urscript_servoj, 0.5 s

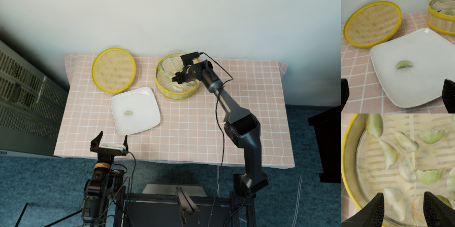R joints 30 129 -118 7 57 5, 476 0 128, 33 31 -89, 40 -90 -16, 42. L joints -4 -1 0 2 26 5, 172 290 138, 93 -2 -38, -8 -99 -15, 99. Camera 26 34 917, 32 1 -95, 4 -100 0
servoj([0.5179, 2.2580, -2.0648, 0.1209, 0.9898, 0.0925]) # right
rq_move(148) # right
servoj([-0.0677, -0.0110, 0.0054, 0.0324, 0.4513, 0.0813]) # left
rq_move(0) # left

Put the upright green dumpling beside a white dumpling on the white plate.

servoj([0.3957, 2.3382, -2.2084, 0.0835, 1.1314, 0.1807]) # right
